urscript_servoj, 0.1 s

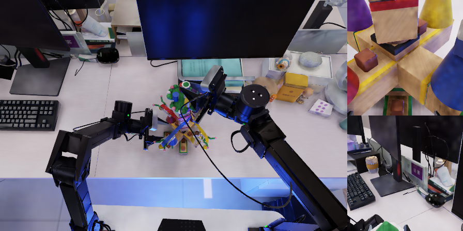R joints 27 85 73 10 -34 1, 370 -4 377, 49 87 -4, 87 -49 -3, 22. L joints -11 115 61 -2 65 56, 361 70 64, 3 -94 -35, -100 -4 1, 58. Camera 13 3 945, 43 4 -90, 4 -100 -3
servoj([0.4669, 1.4751, 1.2789, 0.1820, -0.5884, 0.0113]) # right
rq_move(191) # right
servoj([-0.1930, 2.0088, 1.0610, -0.0319, 1.1335, 0.9729]) # left
rq_move(87) # left

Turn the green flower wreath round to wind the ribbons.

servoj([0.3773, 1.5881, 1.3857, 0.1905, -0.9721, 0.0001]) # right
rq_move(227) # right
rq_move(84) # left
